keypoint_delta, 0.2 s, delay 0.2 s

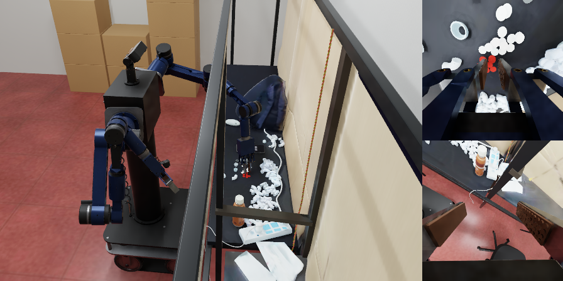R -143 953 1073, 55 84 -5, 38 -31 -87, 75. L 191 1236 1531, 9 98 -19, 91 0 41, 18. Camera 1264, 0 56 83, 100 0 0

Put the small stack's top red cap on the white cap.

R500500500500500500500500500 L499506498504500503496500500
